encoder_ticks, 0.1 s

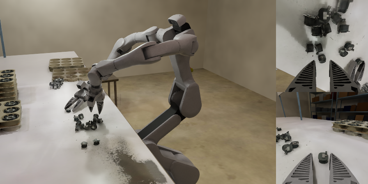R joints -3 -62 -122 -72 83 34 22, 509 -235 22, 70 61 -36, 66 -75 0, 56. L joints -26 31 119 -82 142 1 50, 378 -33 69, -7 -47 -88, 84 -50 20, 45. Base. Camera 750 1663 820, -34 -88 -34, -93 36 0
2017,1341,655,1224,2997,2436,2295,56,1750,2399,3400,1117,3669,2064,2622,45,0,0,2048

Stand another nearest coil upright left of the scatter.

2073,1280,637,1137,2965,2389,2277,58,1763,2386,3403,1113,3669,2049,2594,45,0,0,2048
